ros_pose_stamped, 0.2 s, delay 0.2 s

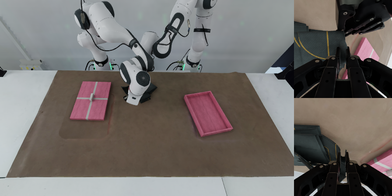R 475 -121 90, -34 -21 -92, 52 -85 0, 12. L 419 -109 148, 60 -33 -73, 46 -60 65, 12. Camera 1056 -56 894, -58 4 -81, 2 100 3
right_pose: {position: {x: 0.4747, y: -0.1209, z: 0.0896}, orientation: {x: 0.942, y: 0.267, z: -0.193, w: 0.055}}
right_gripper: {position: 0.0117}
left_pose: {position: {x: 0.4188, y: -0.1087, z: 0.1484}, orientation: {x: 0.865, y: 0.341, z: 0.233, w: 0.285}}
left_gripper: {position: 0.0117}

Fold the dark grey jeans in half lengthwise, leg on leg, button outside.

right_pose: {position: {x: 0.4439, y: -0.1053, z: 0.1683}, orientation: {x: 0.958, y: 0.223, z: -0.183, w: -0.003}}
right_gripper: {position: 0.0003}
left_pose: {position: {x: 0.3809, y: -0.0621, z: 0.2114}, orientation: {x: 0.869, y: 0.350, z: 0.170, w: 0.305}}
left_gripper: {position: 0.0000}
